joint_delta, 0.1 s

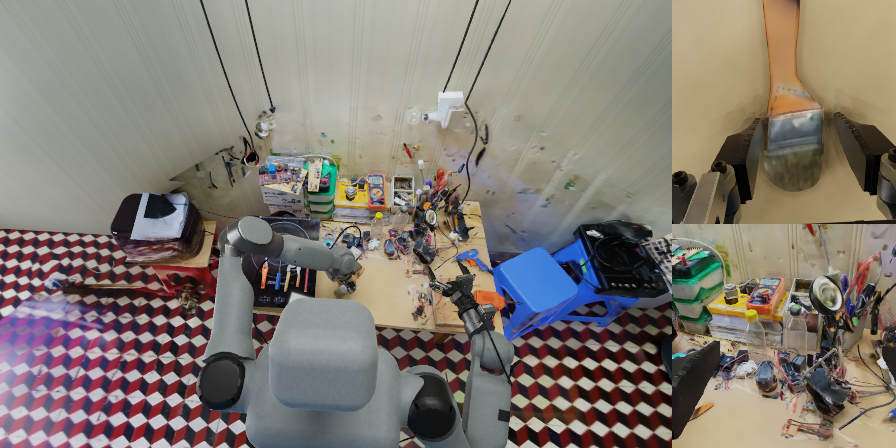R joints -100 63 73 132 41 -31 -26, 421 -334 325, 93 26 -27, 26 -97 -4, 100. L joints 150 83 -78 -85 -139 32 -30, 442 -29 11, 6 -6 -100, -63 -78 0, 47. Camera -89 -25 1337, 53 4 -85, 7 -100 0

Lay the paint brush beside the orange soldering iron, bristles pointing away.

L501502501501498501497494
